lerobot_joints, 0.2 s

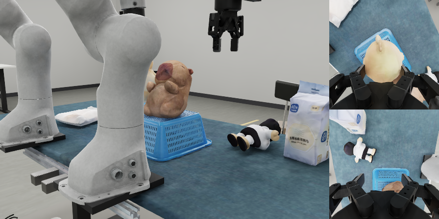R joints -11 -38 0 -151 0 112 33, 336 -310 323, 0 1 -100, -100 -2 0, 82. L joints -14 -40 -23 -154 -17 121 -127, 289 25 300, 9 -5 -99, 84 -53 11, 72. Camera -433 -838 342, 69 70 -21, 71 -70 0
{"right_j1.pos": -10.5, "right_j2.pos": -38.5, "right_j3.pos": -0.2, "right_j4.pos": -150.6, "right_j5.pos": 0.3, "right_j6.pos": 112.0, "right_j7.pos": 33.2, "right_grip.pos": 97, "left_j1.pos": -14.5, "left_j2.pos": -40.5, "left_j3.pos": -22.6, "left_j4.pos": -154.3, "left_j5.pos": -16.7, "left_j6.pos": 121.4, "left_j7.pos": -127.5, "left_grip.pos": 85}

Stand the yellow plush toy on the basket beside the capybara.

{"right_j1.pos": -10.5, "right_j2.pos": -38.5, "right_j3.pos": -0.2, "right_j4.pos": -150.6, "right_j5.pos": 0.3, "right_j6.pos": 112.0, "right_j7.pos": 33.2, "right_grip.pos": 97, "left_j1.pos": -15.5, "left_j2.pos": -40.8, "left_j3.pos": -23.9, "left_j4.pos": -155.8, "left_j5.pos": -17.3, "left_j6.pos": 122.9, "left_j7.pos": -127.6, "left_grip.pos": 38}
